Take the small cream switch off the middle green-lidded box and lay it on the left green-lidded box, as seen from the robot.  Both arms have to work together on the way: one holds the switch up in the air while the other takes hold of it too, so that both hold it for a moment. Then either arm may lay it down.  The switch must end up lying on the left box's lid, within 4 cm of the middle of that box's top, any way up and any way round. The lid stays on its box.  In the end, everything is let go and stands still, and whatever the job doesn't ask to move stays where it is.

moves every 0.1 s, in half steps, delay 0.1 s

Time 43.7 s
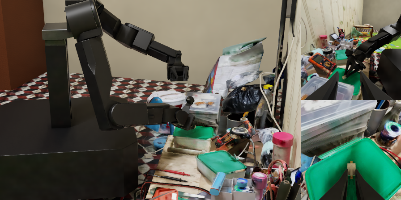C520 R547696703554561558573500432012e470647620 L537650739513503401401500487037e476608815

R497512494
R497510496
R497510496
R497510496
R496508498
R496506498
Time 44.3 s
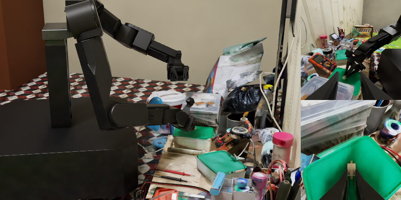C520 R547697702554562557573500432012e470647620 L537650739513503401401500487037e476608815

R498504500
hold
hold
hold
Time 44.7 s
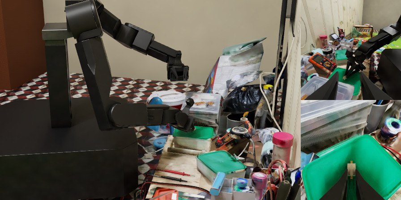C520 R547697702554562557573500432012e470647620 L537651739513503401401500487037e476608815

hold
R500500500500500500526
R500500500500500500526
R500502500500500500521
hold
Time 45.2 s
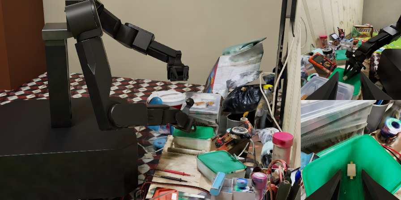C520 R547697702554562557573500432035e470648620 L537651739513503401401500487037e476608815

hold
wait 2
R484464484
R472428468
R466390465505498495500
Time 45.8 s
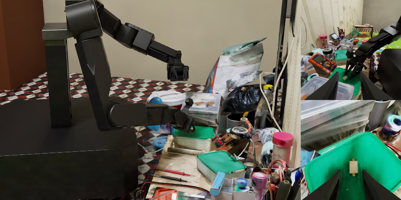C520 R544696702552564557573501432037e468647618 L537651739513503401401500487037e476608815

R482382447501500494500
R483380456503500494500
R478380467505498493500
R484422480503498494500
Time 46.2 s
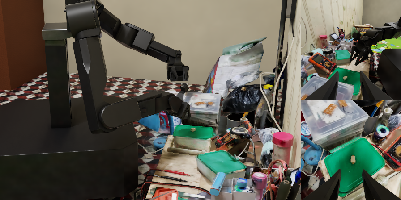C520 R538677695552564557573501432037e463645609 L537651739513503401401500487037e476608815

R496462485
R499490490
R501496488
R501498488
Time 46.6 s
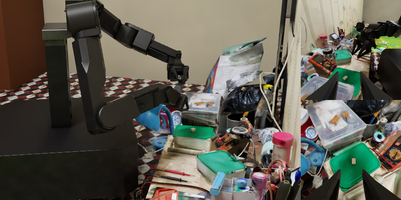C520 R537670694553562558574500432037e461644606 L537651739513503401401500487037e476608815

R501498488
R501498490
R501496494
R500496498
hold
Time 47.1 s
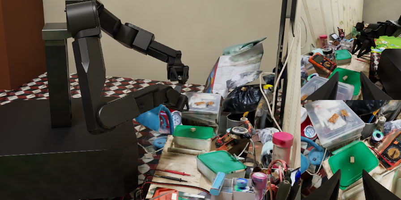C520 R537670693553562557573500432037e461643606 L537651739513503401401500487037e476608815

hold
hold
hold
hold
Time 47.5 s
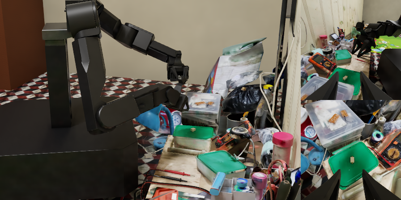C520 R537669693553562558573500432037e461643605 L537651739513503401401500487037e476608815

hold
hold
hold
hold
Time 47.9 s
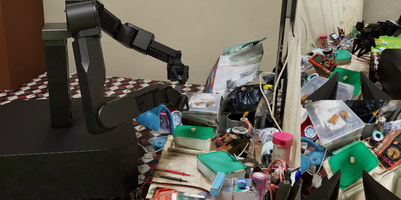C520 R537669693553562558574500432037e461643605 L537651739513503401401500487037e476608815

hold
hold
hold
hold
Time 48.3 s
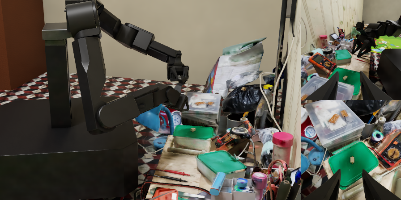C520 R537669693553562558573500432037e461643605 L537651739513503401401500487037e476608815

done
